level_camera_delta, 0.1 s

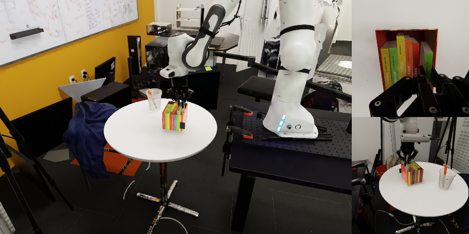R 27 557 1056, 7 100 -1, 97 -7 -25, 15. Camera 681, 0 51 86, 100 0 0

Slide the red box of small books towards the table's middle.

R494498506498503499485
